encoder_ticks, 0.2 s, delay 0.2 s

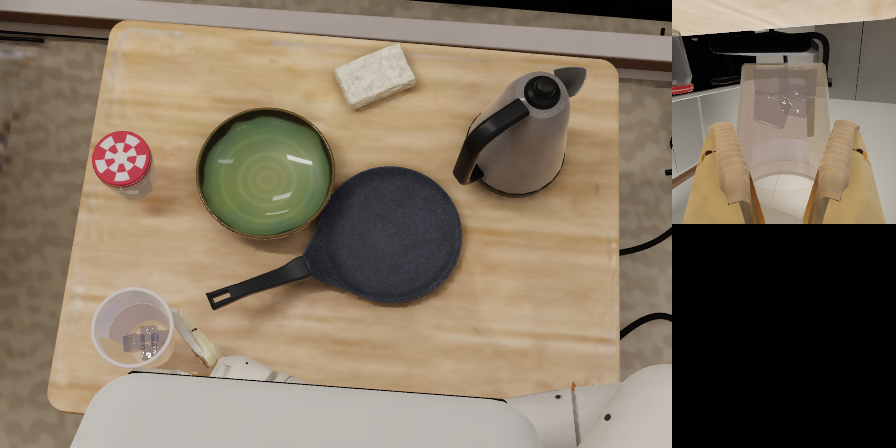R joints -31 77 80 128 -9 -28 -71, 336 220 106, 41 90 -15, -91 42 0, 72. Camera 147 -27 1333, 29 2 -96, 7 -100 0
1699,2927,2959,3502,1949,1725,1241,72

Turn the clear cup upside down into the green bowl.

1577,2939,2989,3522,1995,1750,1371,66
